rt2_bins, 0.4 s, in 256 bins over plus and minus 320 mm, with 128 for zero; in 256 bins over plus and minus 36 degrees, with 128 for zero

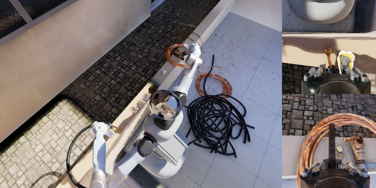R 297 -906 69, 45 -18 -88, -5 -98 17, 17. L 330 226 137, 11 -24 -96, 0 97 -24, 38. Camera -61 317 1385, 28 -37 -89, -80 -61 0

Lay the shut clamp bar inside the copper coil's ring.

0 128 127 118 128 128 128 255 128 128 128 128 128 128 160
